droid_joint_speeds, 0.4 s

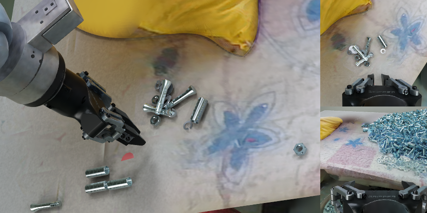R joints -112 77 72 135 20 -33 -39, 297 -330 111, 78 23 -58, 26 -96 -3, 103. L joints 125 55 -61 -89 -83 40 24, 490 250 35, 1 -3 -100, -86 -51 1, 18. Camera 109 -233 710, 46 49 -74, 4 -84 -54

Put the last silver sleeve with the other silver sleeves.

[0.00, 0.00, 0.00, 0.00, 0.00, 0.00, 0.00, 0.00, -0.05, 0.44, 0.19, 0.11, -1.37, 0.02, -0.69, 0.82]
